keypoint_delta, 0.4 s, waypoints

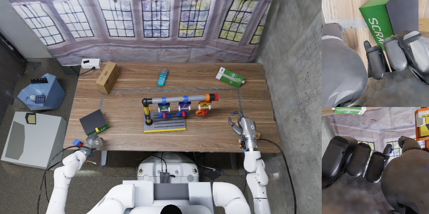R 378 1104 462, -50 53 68, -64 30 -71, 16, tips -49 -148 236, -46 -170 235, -21 -141 139, -5 -146 136, 10 -155 126. L -461 1325 371, -50 78 38, 58 -2 81, 51, tips -52 133 230, -51 194 230, -19 148 133, 3 148 132, 18 157 122. Camera 1387, -2 90 43, 100 2 0

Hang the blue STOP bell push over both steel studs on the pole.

R500500500503499503497501497t500499500 L417496490473486503478483489t500500500i500500500
